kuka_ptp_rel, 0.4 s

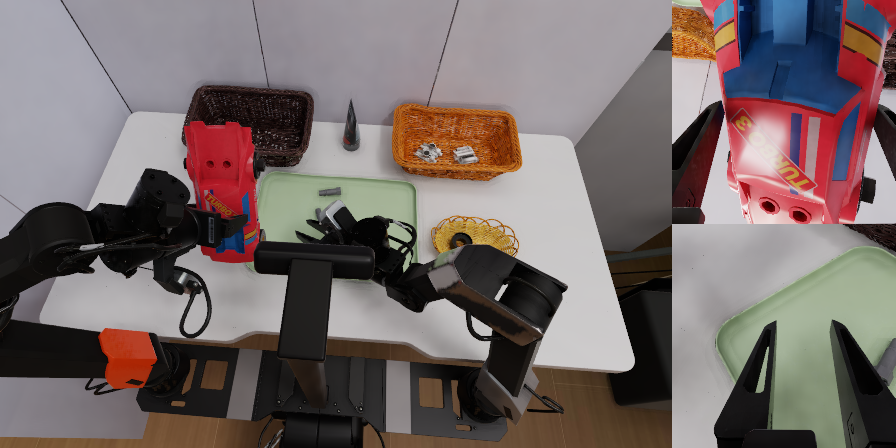R joints 56 107 -37 -54 2 6, 258 52 115, 51 81 -29, 82 -56 -13, 31. L joints -55 70 -77 50 25 145, 207 180 243, 68 -29 -67, 22 96 -18, 90. Camera -109 -34 799, 49 3 -87, 8 -100 1

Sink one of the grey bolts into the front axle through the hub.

R: PTP_REL {A1 3.51, A2 1.25, A3 -4.41, A4 10.07, A5 -17.08, A6 5.79}
R: GRIP(29.7)
L: GRIP(49.9)
